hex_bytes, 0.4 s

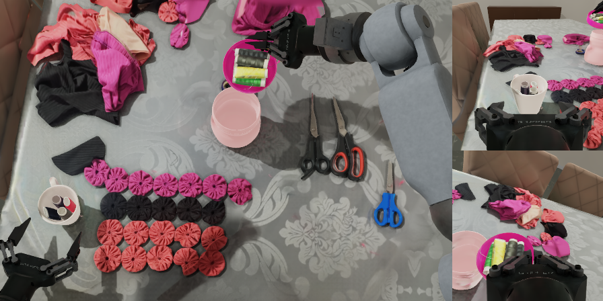R 41 969 526, -71 62 33, 10 -37 92, 4. L -310 1083 213, 24 45 86, 97 -1 -26, 97. Camera 1137, 0 95 31, 100 0 0

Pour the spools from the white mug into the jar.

9097D577462A74F4EAFFF7FE80090F7FF80A80187F
